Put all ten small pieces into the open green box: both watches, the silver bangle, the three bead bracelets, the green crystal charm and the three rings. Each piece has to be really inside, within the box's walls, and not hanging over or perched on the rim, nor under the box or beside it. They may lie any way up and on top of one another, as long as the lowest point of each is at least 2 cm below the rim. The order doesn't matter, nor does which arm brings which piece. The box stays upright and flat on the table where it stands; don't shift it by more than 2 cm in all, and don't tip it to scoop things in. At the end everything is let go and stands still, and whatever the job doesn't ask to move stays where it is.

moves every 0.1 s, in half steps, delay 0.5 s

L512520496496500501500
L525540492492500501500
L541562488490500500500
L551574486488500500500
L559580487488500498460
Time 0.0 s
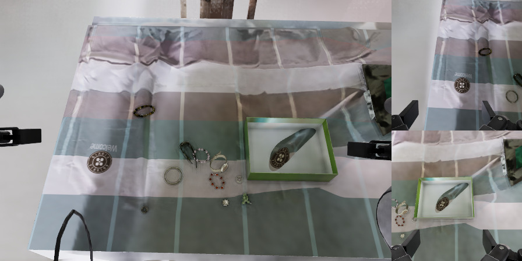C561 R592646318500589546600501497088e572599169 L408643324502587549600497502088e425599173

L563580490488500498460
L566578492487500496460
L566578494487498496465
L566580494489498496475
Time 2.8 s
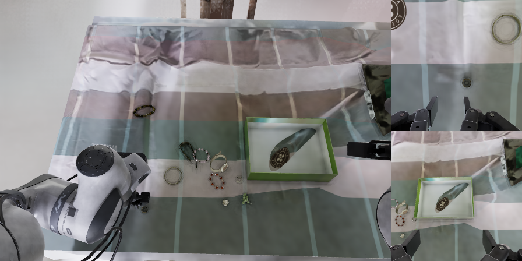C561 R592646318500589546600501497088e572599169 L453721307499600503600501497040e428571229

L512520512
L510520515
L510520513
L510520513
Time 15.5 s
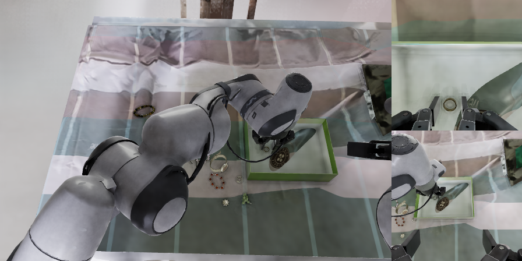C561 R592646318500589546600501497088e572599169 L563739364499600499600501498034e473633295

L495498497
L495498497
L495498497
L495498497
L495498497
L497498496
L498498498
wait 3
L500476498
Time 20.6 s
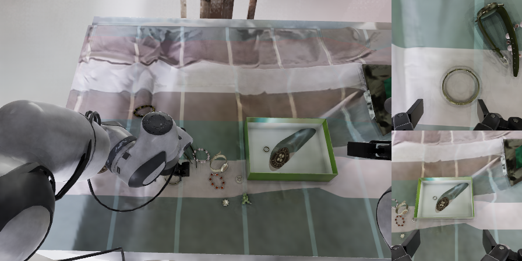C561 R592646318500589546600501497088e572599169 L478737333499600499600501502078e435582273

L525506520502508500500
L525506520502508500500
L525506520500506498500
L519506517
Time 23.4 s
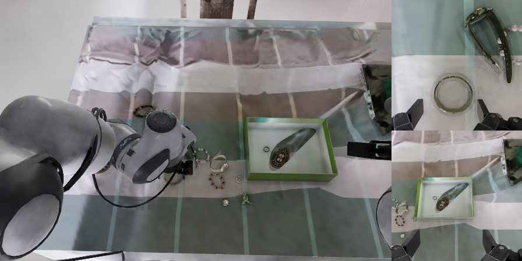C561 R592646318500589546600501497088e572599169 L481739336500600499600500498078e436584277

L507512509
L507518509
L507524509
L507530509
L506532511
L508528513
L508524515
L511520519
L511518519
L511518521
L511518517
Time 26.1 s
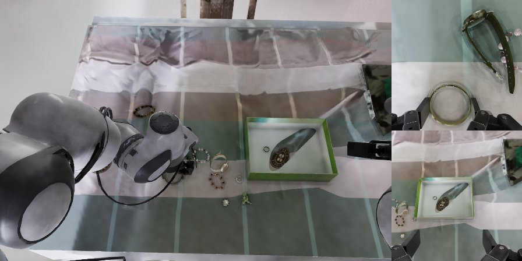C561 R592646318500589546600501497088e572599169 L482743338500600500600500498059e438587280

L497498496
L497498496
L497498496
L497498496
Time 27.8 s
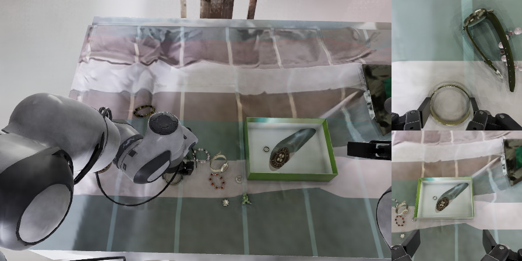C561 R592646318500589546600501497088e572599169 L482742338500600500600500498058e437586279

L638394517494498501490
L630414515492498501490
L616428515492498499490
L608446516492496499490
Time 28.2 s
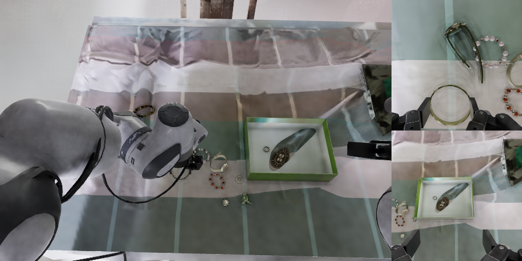C561 R592646318500589546600501497088e572599169 L491729338500600502600500498058e438582272

L604458517492496499490
L608472518490496500490
L612480517490498500490
L614492519492498499490
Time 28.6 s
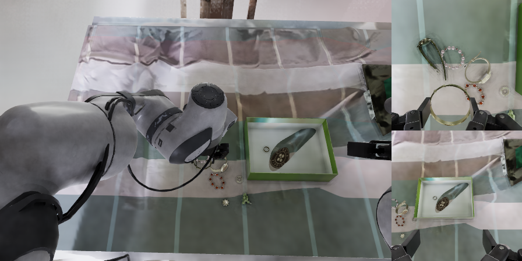C561 R592646318500589546600501497088e572599169 L508713340500600503600501497058e440580267

L615504523492498501490
L613518525494498501490
L609530528494498503490
L605544529494498503490
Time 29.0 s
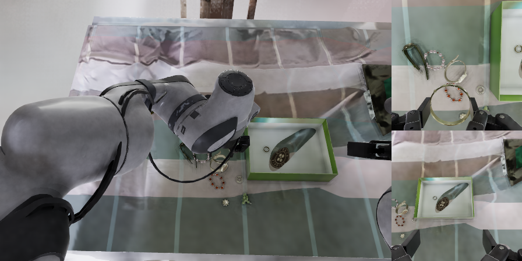C561 R592646318500589546600501497088e572599169 L521705342500600503600500497058e444582269

L600552529494498503490
L596560530
L592564531
L590566531
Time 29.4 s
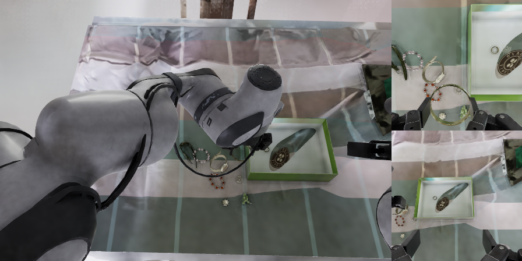C561 R592646318500589546600501497088e572599169 L536705342501600502600499497058e450587274

L590568531
L588568531
L588570531
L581574530
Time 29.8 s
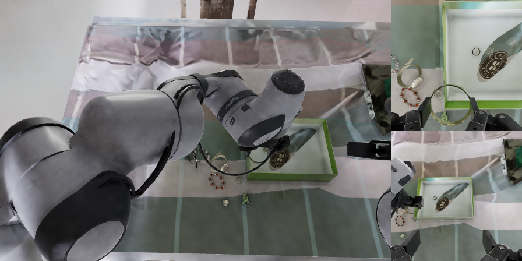C561 R592646318500589546600501497088e572599169 L549711344502600501600498497058e458596281

L573574529
L557560528
L545556528
L534548525
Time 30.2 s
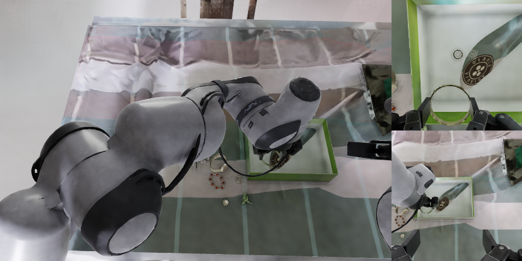C561 R592646318500589546600501497088e572599169 L561721345502600500600498497058e467607285

L526544524
L521540521
L517534518
L513526516
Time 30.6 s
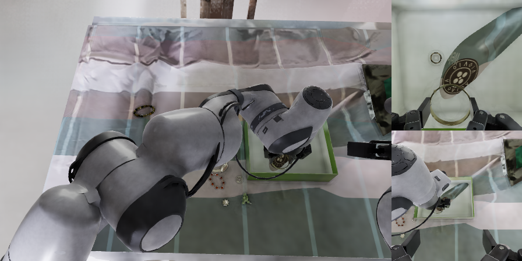C561 R592646318500589546600501497088e572599169 L570730346501600500600499497058e474619288

L508522515
L506522515
L504524514
L502526514
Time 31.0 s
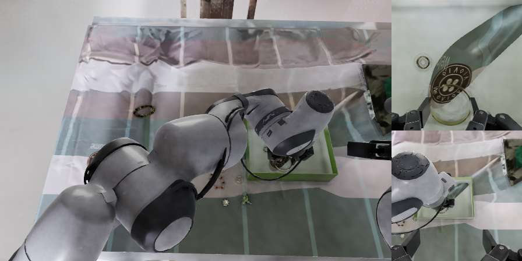C561 R592646318500589546600501497088e572599169 L574736347502600500600498497058e477626288

L502522512
L500518512
L500512512
L500508514
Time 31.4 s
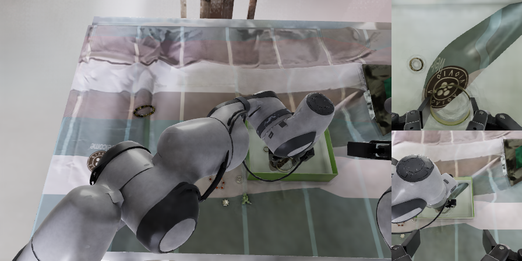C561 R592646318500589546600501497088e572599169 L575738348502600500600498497058e479629289

L500506514
L500506512501498504515
L502506512500498502515
L503502510500498502515
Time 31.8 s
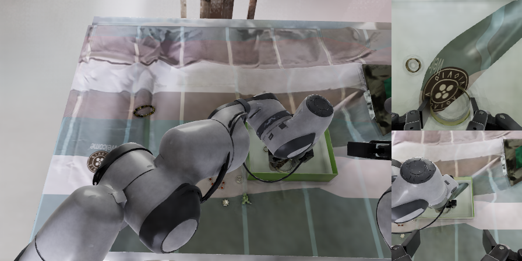C561 R592646318500589546600501497088e572599169 L575741348501600499600499497058e479631289

L505498507500498500508
L503496506
L502496502
hold
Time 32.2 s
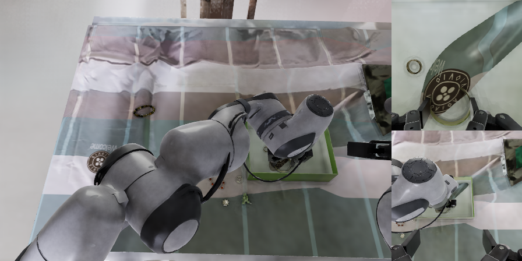C561 R592646318500589546600501497088e572599169 L575741348500600499600500497061e480632289

hold
hold
hold
hold
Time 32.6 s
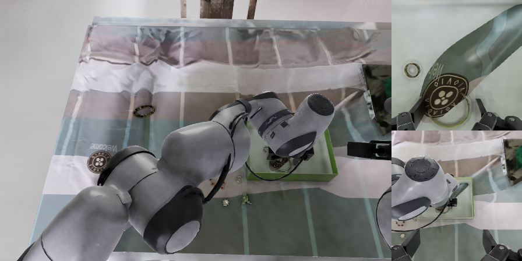C561 R592646318500589546600501497088e572599169 L576742350500600499600500498073e480634289

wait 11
L498474500
L496450501
L473410510500512500500
L450378516500522500500
L418376522498532500500
L393388528496538501500
L383422526496538503500
L384450520494536501500
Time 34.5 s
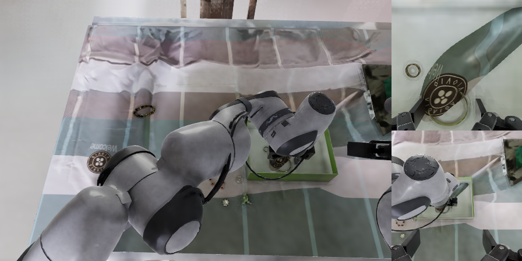C561 R592646318500589546600501497088e572599169 L576739350500600500600500498073e480632289

L393474514494536501500
L403486513496534499500
L409492516497534496500
L414496519499534494500
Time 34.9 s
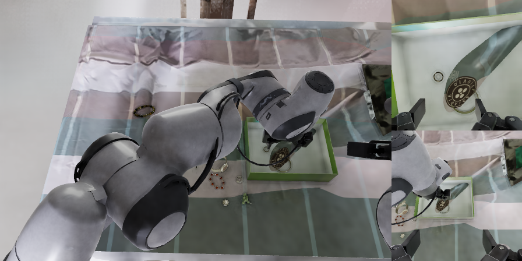C561 R592646318500589546600501497088e572599169 L567722356500600502599500486073e473620289

L414498523499534494500
L415500525499534494500
L415502527499534494500
L415504527499534492500
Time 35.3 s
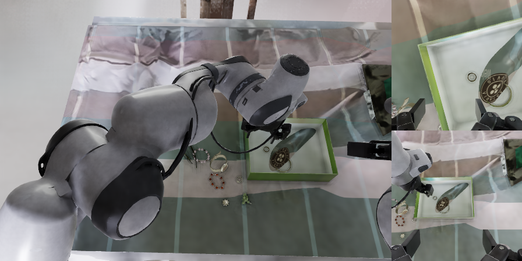C561 R592646318500589546600501497088e572599169 L550718361497600500596503472073e464611290

L417504529501534492500
L417504529501534492500
L419502528501534494500
L420502530501534494500
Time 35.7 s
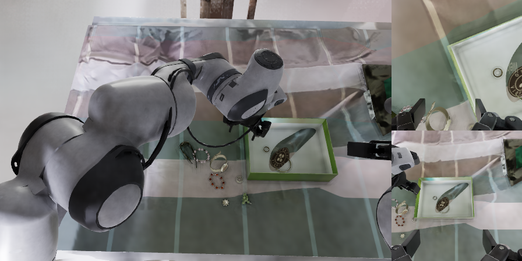C561 R592646318500589546600501497088e572599169 L536719366497600499591503460073e457606291

L420502530501534494500
L420502532501534494500
L420504534501532494500
L420504534503532493500
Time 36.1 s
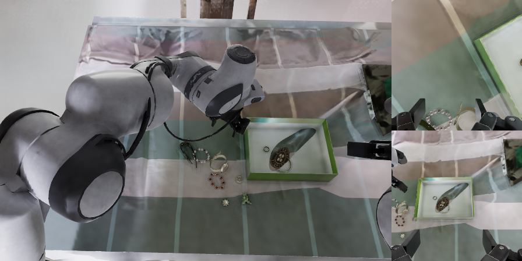C561 R592646318500589546600501497088e572599169 L522721371497600499585502448073e450603293

L421504536503534493500
L420504534503534495500
L421502536503534495500
L423502536503534495500
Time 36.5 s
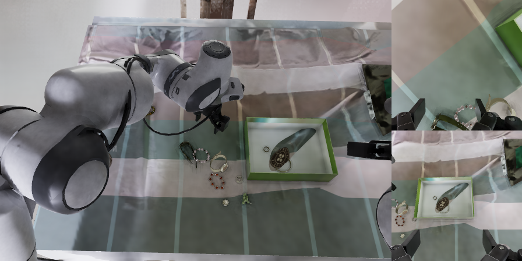C561 R592646318500589546600501497088e572599169 L509723376497600498577501437073e444601294

L423502538503534495500
L421504538503534493500
L421504538503534493500
L421506540503534493500
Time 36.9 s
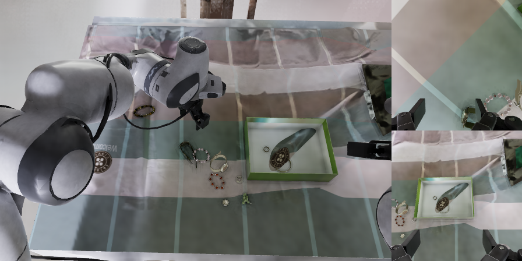C561 R592646318500589546600501497088e572599169 L495725381498600498569500427073e438600295

L421508540503534495500
L423512542503534495500
L428518543503534493500
L430524545503534493500
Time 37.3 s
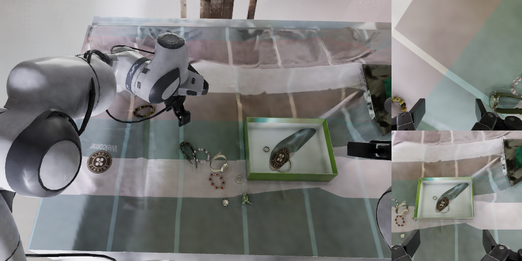C561 R592646318500589546600501497088e572599169 L481726386498600498558500419073e432600296

L455522537503526493500
L463526538503524493500
L471528539503522493500
L474528540503520495500
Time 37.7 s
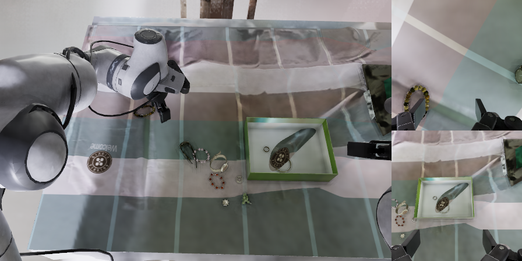C561 R592646318500589546600501497088e572599169 L467727390497600498547500412073e426601297

L480524539503518495500
L485526537503514495500
L493528535505510495500
L497528533505508495500
